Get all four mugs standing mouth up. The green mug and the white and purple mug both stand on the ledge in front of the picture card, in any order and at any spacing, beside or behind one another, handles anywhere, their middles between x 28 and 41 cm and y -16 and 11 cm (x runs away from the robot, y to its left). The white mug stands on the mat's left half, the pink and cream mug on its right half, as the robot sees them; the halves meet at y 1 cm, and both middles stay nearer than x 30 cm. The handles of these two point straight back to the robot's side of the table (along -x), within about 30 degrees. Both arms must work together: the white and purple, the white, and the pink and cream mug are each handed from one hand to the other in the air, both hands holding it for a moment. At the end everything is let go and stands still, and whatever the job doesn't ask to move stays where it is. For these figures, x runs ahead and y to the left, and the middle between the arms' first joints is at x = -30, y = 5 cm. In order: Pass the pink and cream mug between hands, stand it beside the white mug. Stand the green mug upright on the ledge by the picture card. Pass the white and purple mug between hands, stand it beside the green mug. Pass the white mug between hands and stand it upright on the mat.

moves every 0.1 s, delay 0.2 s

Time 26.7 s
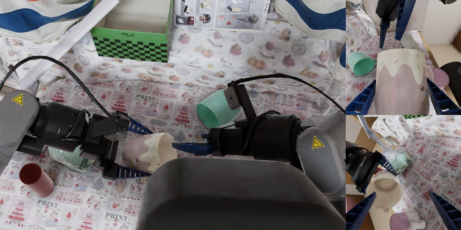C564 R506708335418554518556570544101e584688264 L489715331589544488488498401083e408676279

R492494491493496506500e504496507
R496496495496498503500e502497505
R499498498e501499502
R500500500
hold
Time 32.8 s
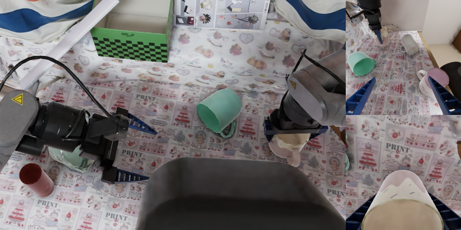C564 R571748353500600500600500503084e592657297 L489715331589543488488498401100e407675279

R501504499
hold
hold
hold
R500500501501501500518
R500499501500501500518
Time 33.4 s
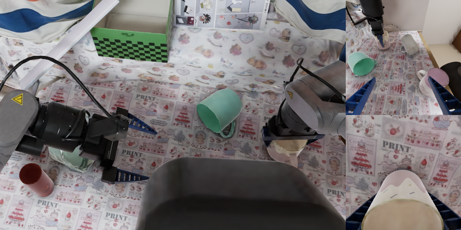C564 R571752351500600500600500503084e592659296 L489715331589543488488498401100e407675279

R501499500500500500515
hold
hold
hold
hold
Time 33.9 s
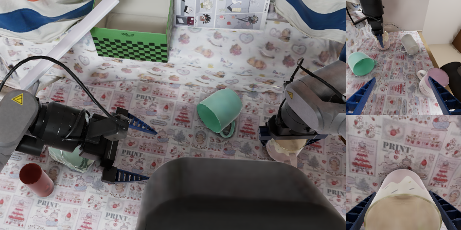C564 R571752352500600500600500502100e593658296 L489715331589543488488498401100e407675279

R500488501e504495501
R499459502e513482501
R499436502e520471500
R500443502e516474500
R501473501e507488500
R500494500
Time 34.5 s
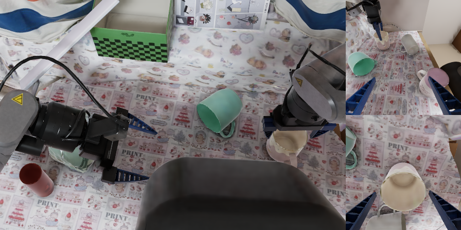C564 R571733351500600500600500502100e597652296 L489715331589543488488498401100e407675279

hold
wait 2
R499500500499498500500e498500502
R497501502500494499500e496500503
R494501504500490499500e494500505
R491502505501485498500e492500506
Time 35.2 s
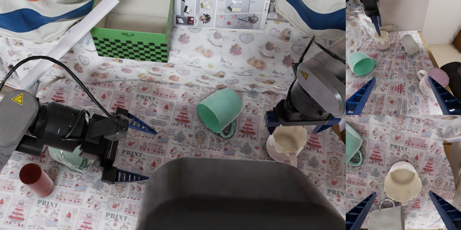C564 R571731352500600500600500506100e598650296 L489715331589543488488498401100e407675279

R489503507502482497500e491500507
R486504509502477496500e488500509
R484503510501473496500e486500510
R482502512501471495500e484499511
R481502513502469494500e483498511
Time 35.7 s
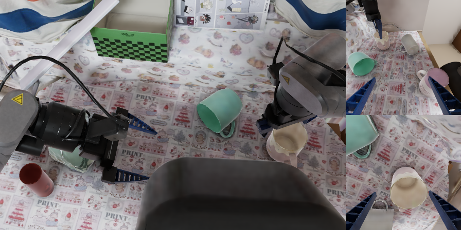C564 R565733355505600503590494543100e593650299 L489715331589543488488498401100e407675279

R479502514502467493500e483498511
R479501514502465492500e482498511
R478500515502464492500e481497511
R478499515501464491500e480496511
R477497516501464490500e479496511
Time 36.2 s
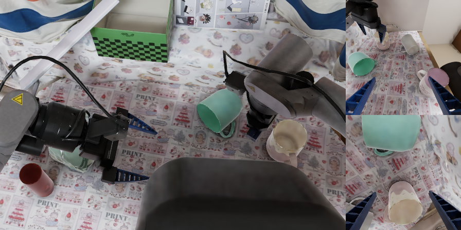C564 R555734361513598512547483587100e584649304 L489715331589543488488498401100e407675279

R477496516501465489500e479496510
R478496515501467489500e480496508
R478496515501468489500e481496507
R480495514501470489500e483495506
R481495512501473490500e484495506
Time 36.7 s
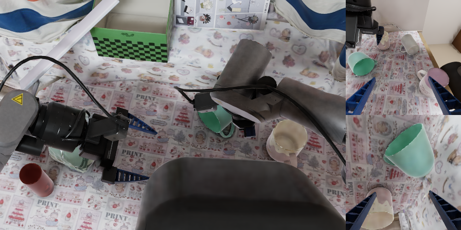C564 R544733368520595525481479596100e575647308 L489715331589543488488498401100e407675279

R483495511501476490500e486496505
R485495509501479491500e487497504
R488496508500484493500e489497503
R491497506500488495500e492497502
R494497504501493497500e495498501
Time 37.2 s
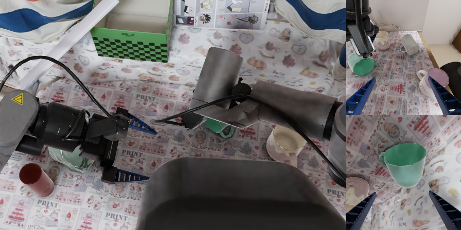C564 R535731373523591535441484579100e568646310 L489715331589543488488498401100e407675279

R498498502e498499501
hold
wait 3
R498505501e496503500
R496518505500501501500e488511498
R496534507e481521496
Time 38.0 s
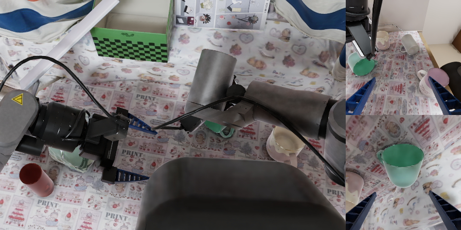C564 R534730374523590538436485575100e565647310 L489715331589543488488498401100e407675279

R497544506499501501500e476527493
R498545502e475527491
R501539499e478523491
R501526497e485515493
R502512498e494507497
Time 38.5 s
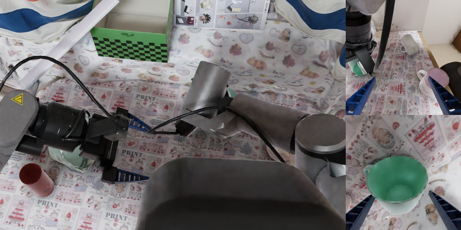C564 R531749377521590538436484575100e557655308 L489715331589543488488498401100e407675279

R502503499
hold
hold
R502501500
R502501500
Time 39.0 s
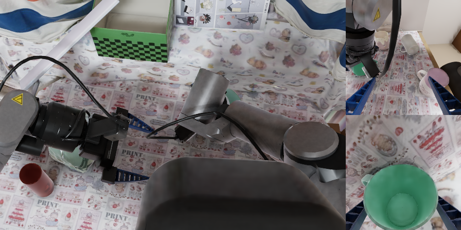C564 R531752377522590537436484575100e554658306 L489715331589543488488498401100e407675279

hold
hold
hold
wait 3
R500500500500500500460
R500501500500500500460
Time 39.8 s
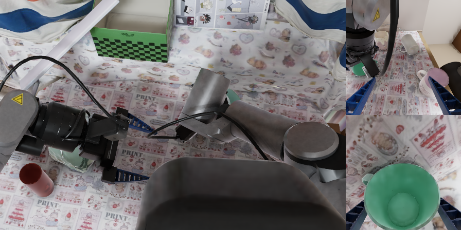C564 R532752377522590537437484576100e554658306 L489715331589543488488498401100e407675279

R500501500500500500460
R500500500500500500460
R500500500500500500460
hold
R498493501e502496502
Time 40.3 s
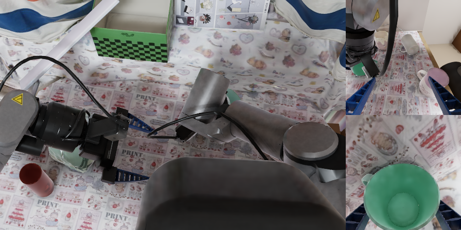C564 R532752377522590537437484576088e555657307 L489715331589543488488498401100e407675279

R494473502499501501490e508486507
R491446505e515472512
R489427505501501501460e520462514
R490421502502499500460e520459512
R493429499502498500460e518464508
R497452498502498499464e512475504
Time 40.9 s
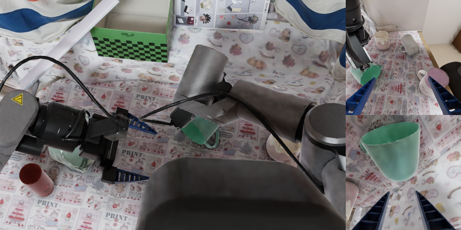C564 R528726376522591535438485577036e560647310 L489715331589543488488498401100e407675279

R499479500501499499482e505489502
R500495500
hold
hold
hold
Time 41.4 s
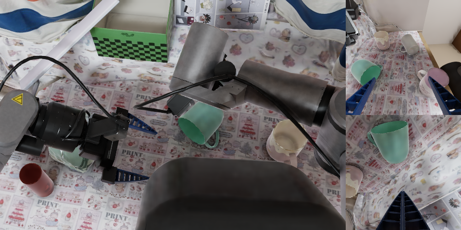C564 R528715376522590537437485576000e563639312 L489715331589543488488498401100e407675279

R500499500500500500540
R500498500500500500540
R500498500500500500540
R500499500501500500540e501492501
R500499500501500500540e501493501
R502498502500500500540
R501499501500500500525
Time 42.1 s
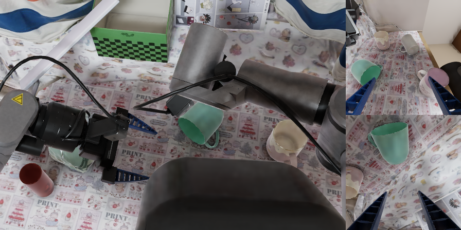C564 R527714375522590537437484576075e563638313 L489715331589543488488498401100e407675279

R501499501500500500511
hold
hold
hold
hold
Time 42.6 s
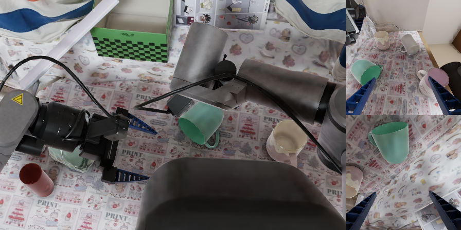C564 R527714376522590537437485576100e564639312 L489715331589543488488498401100e407675279

R499505499499499501500e501504499
R493520494494495504500e502516497
R488537487489491507500e502529494
R487546482488490509500e503535491
R490543481489492509500e503533490
R494530486492496506500e501523492
R497514493497499503500e500510496
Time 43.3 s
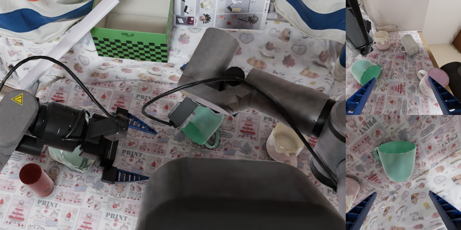C564 R523730370507597524427489567100e565647310 L489715331589543488488498401100e407675279

R498504498
hold
hold
hold
R499507500e496503499
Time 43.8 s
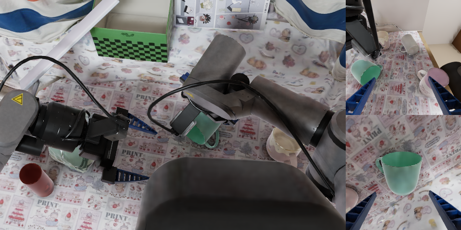C564 R522733369505598522426489567100e564653308 L489715331589543488488498401100e407675279

R496520503500500501500e489510497
R495536504e480517495
R496544501499501501500e475520493
R498542497e476519492
R499529496e483513494
R499513497e491505497
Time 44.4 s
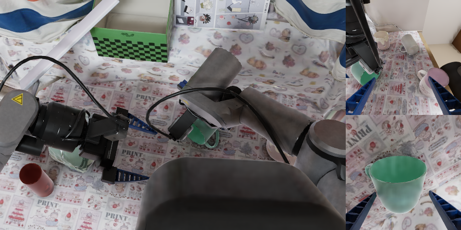C564 R520749370503597522427488567100e558658306 L489715331589543488488498401100e407675279

R499503499
hold
hold
hold
R499501499500500500460
R499501500500500500460
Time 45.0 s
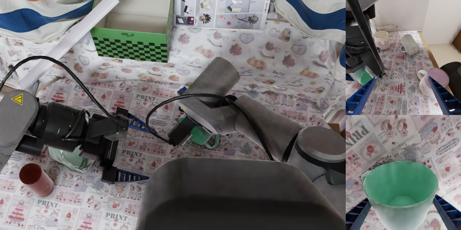C564 R520752370504598521427488567100e555661305 L489715331589543488488498401100e407675279

R500501500499500500460
R500501500500500500460
R500501499500500500460
hold
hold
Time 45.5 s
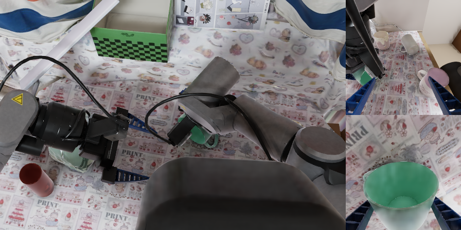C564 R520752370504598521427488567087e555660305 L489715331589543488488498401100e407675279

hold
R507482505e509492504
R523437517499501500490e529473512
R536396528e544455515
R530404525504500501490e538459510
R513452513504499501490e519480503
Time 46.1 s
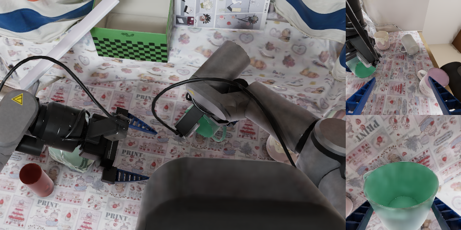C564 R529731374504598518427491568087e561655308 L489715331589543488488498401100e407675279

R502488503
hold
hold
hold
hold
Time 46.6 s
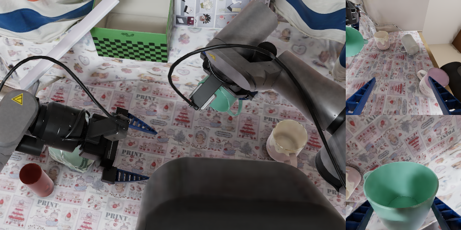C564 R532719377503598521427488567087e569647310 L489715331589543488488498401100e407675279

R497501499499501502490e500501500
R485505497497503510490e502505498
R470509495495507521490e505512495
R459508495494511531490e508519492
R455502499493516539490e511524488
R460492509493521544490e512527485
R474481522494527546490e513528482
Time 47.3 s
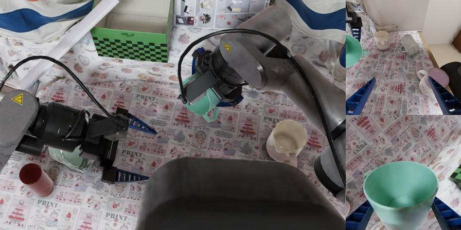C564 R515721375464592514448467579087e572653307 L489715331589543488488498401100e407675279

R496474535495532546490e514529480
R523472544496536545490e514529477
R549477547495539542490e513528476
R570487543495539537490e512525476
R582497535495537530490e510521477
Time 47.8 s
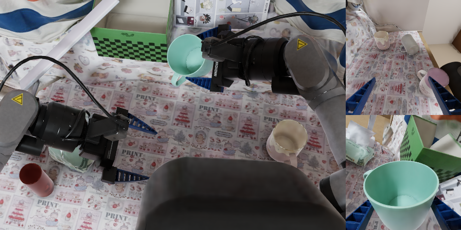C564 R516706394421542545532465588087e578666298 L489715331589543488488498401100e407675279

R581506524495532524490e508517480
R567509514496525518490e506512485
R542509506497515510490e503508490
R517505501499506504490e501503496
R503501500
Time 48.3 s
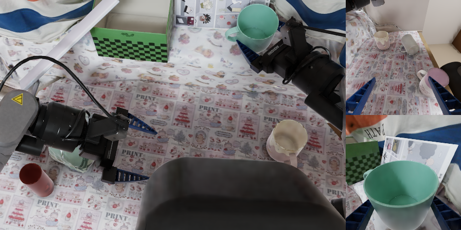C564 R550707407441519578579493561087e583674289 L489715331589543488488498401100e407675279

hold
hold
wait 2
R500506500e498498503
R500516500e494497507
R500519499499500499490e493496508
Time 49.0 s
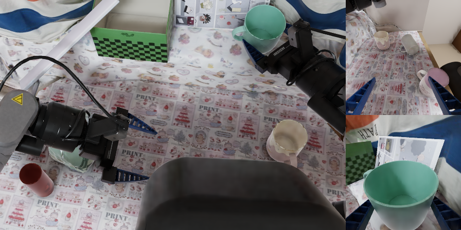C564 R551707407442518579580494560087e583674289 L489715331589543488488498401100e407675279

R498509499e496498505
R498501500
R498499501
hold
R498499500
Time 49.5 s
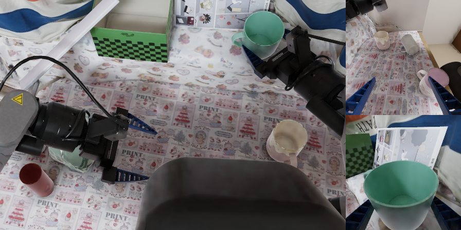C564 R551712407442520579580494560087e582674290 L489715331589543488488498401100e407675279

hold
hold
hold
hold
R499500500500500500515
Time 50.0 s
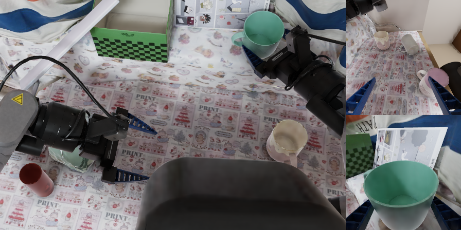C564 R551712407442519579580494560087e581674290 L489715331589543488488498401100e407675279

R500500500500500500515
R500500500500500500513
hold
hold
hold
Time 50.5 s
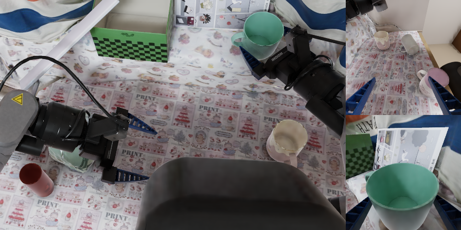C564 R551712407442519579580494560100e582674290 L489715331589543488488498401100e407675279

R500499499e501499500
R500493498499499501500e504501497
R502486497e507503493
R504478496e509505488
R505475494e511506485
R507474492e511506485
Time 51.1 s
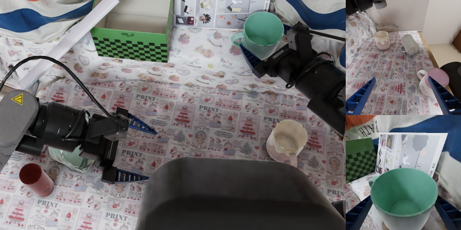C564 R551707406441520578579496561100e584675287 L489715331589543488488498401100e407675279

R507476492e510505486
R506480493502501499500e508504488
R504487495e506503491
R503495498e503501496
R503499500
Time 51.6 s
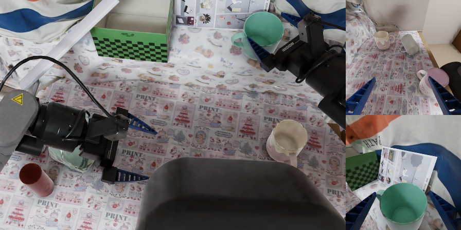C564 R553696402441519579579494560100e588677281 L489715331589543488488498401100e407675279

hold
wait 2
R494500498499498499500e502498501
R473498493498491499500e503494506
R447496484496481499500e503488514
R431496473493474499500e503482520
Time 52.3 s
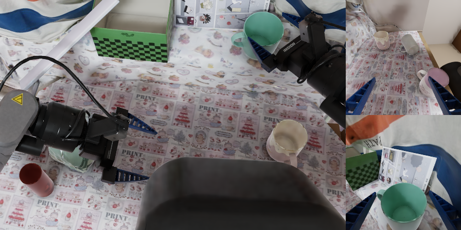C564 R549696401438520576576495564100e589676282 L489715331589543488488498401100e407675279

R429499460491470498500e504477522
R435502448489468496500e505473523
R450506440487468494500e505470523
R468506438486470493500e505468521
R486505441486474493500e505469518
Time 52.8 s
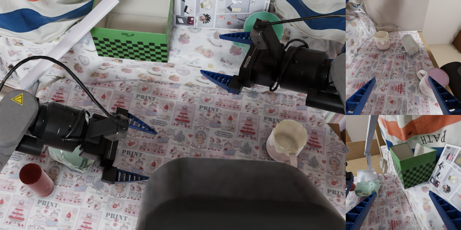C564 R516696376410533528532508594100e591665291 L489715331589543488488498401100e407675279

R499502448487478493500e504471515
R507501458489483494500e503475511
R510498471492488495500e503481508
R508499483495494497500e502488504
R503499494498498499500e501495502
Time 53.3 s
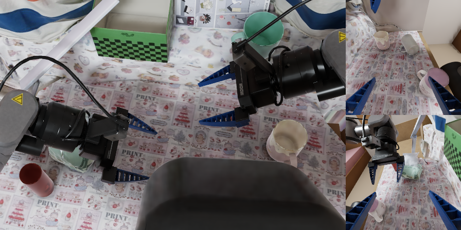C564 R516697350411544486498528596100e593653298 L489715331589543488488498401100e407675279

hold
hold
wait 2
L502507490500501501500e499504494
L509522467500503502500e500512479
L516535441500506503500e502521463
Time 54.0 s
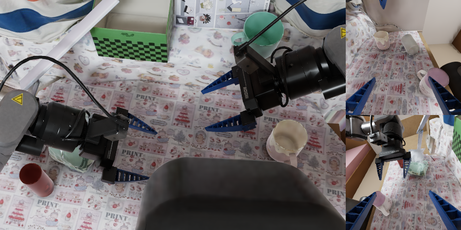C564 R517696349412544483497530595100e593651299 L489716330589544488487499401100e407677276

L521536427501507502500e504523453
L521525434502505500500e504518454
L515513455501503499500e503511467
L507504481e502505486
L502500496
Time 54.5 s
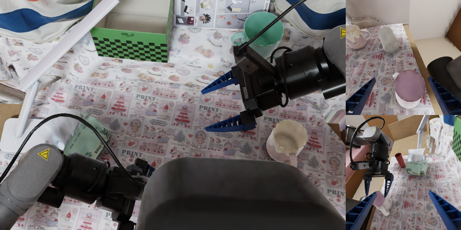C564 R517696349412544483497530595100e593651299 L499730302586548481478501402100e409684261

hold
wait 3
L501510501e504502501
L501532503e511507504
L500549501498500501500e517510507
L499541498e514508506
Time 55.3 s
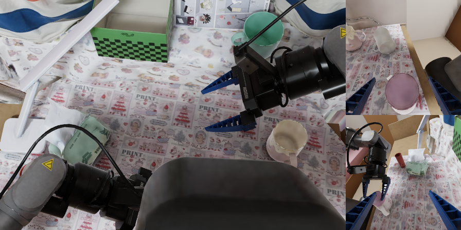C564 R517696349412544483497530595100e593651299 L499736302586547482478502402100e410685259

L500518499e507503504
L501503501
L501499501
hold
hold
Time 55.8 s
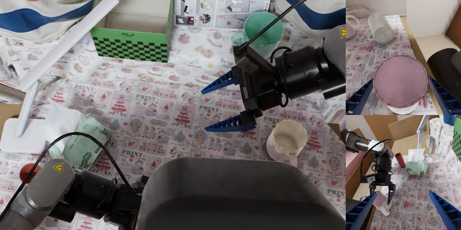C564 R517696349412544483497530595100e593651299 L499746301586548481478500402100e414688260

L501500500499500500460
L501500500499500500460
L500500500500500500460
L500500500500500500460
L500501500500500500460
